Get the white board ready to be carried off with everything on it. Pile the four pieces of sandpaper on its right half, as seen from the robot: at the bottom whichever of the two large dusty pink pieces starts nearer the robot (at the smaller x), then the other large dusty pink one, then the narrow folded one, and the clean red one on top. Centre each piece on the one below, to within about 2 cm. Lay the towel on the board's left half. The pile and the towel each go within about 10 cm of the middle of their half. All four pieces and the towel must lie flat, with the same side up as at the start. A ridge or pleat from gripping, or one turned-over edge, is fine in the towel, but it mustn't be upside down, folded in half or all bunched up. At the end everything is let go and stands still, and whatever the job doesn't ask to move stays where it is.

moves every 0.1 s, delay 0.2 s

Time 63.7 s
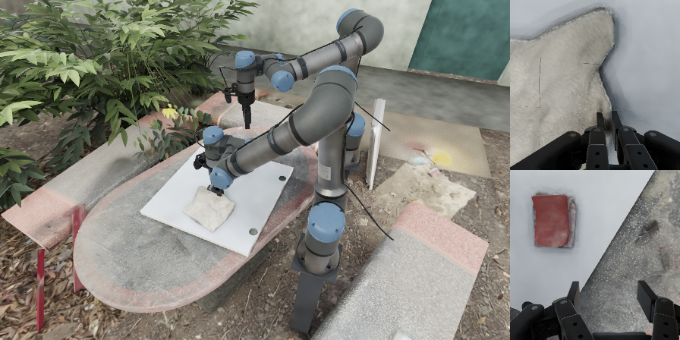C542 R489697543500600501489499599061 L461737472500600500552500585010

hold
L500496500500499500540
L500494500500500500540
L499476497500500500540
L497461495500500500540
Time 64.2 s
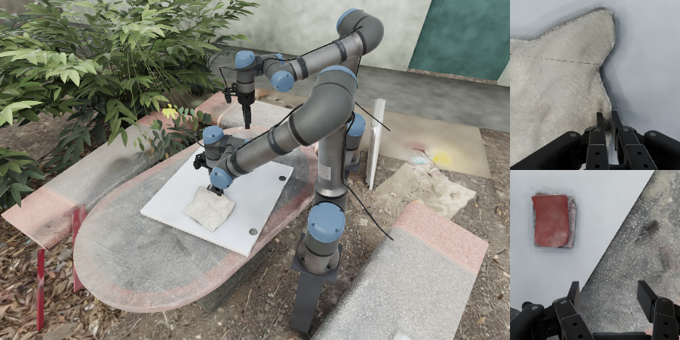C542 R489697543500600501489499599061 L461736472500600500552500586016

L492446487500500500529
L489444481500500500517
L485442473500500500505
L483444471
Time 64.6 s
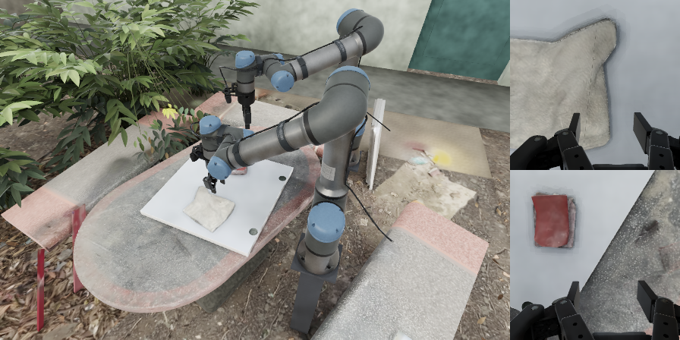C542 R489697543500600501489499599061 L459722469500600500552500586060

L489465481
L495486492
hold
hold
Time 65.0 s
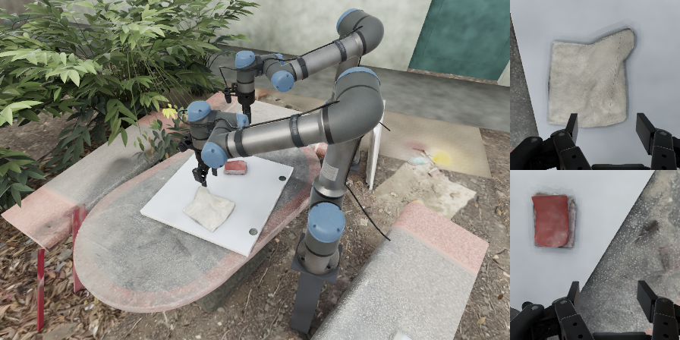C542 R489697543500600501489499599061 L454705461500600500552500586063

hold
hold
hold
hold
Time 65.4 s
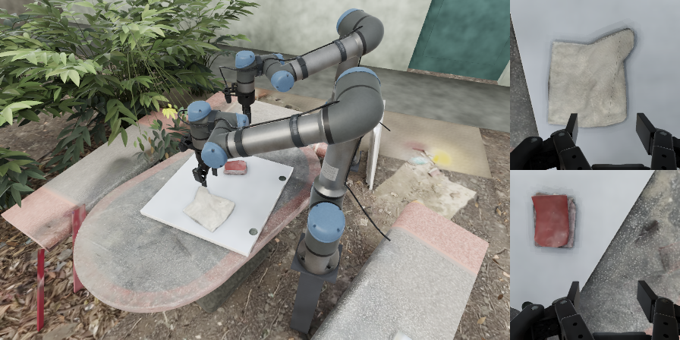C542 R489697543500600501489499599061 L454705461500600500552500586063

hold
hold
hold
hold
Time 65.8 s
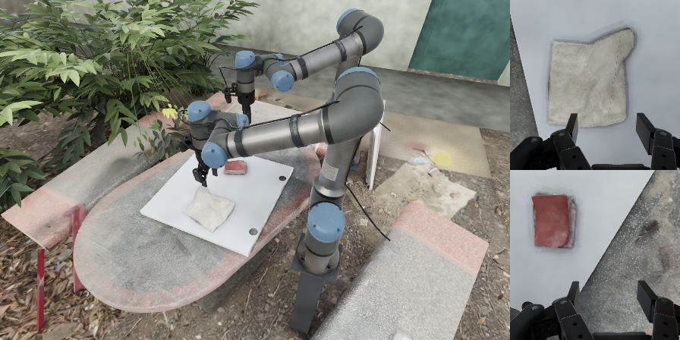C542 R489697543500600501489499599061 L454705461500600500552500586063

hold
hold
hold
hold
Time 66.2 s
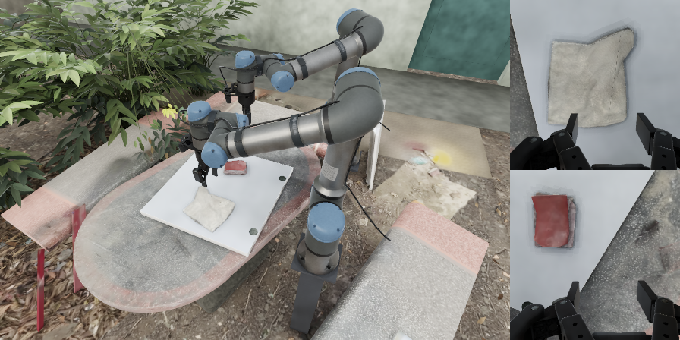C542 R489697543500600501489499599061 L454705461500600500552500586063

done
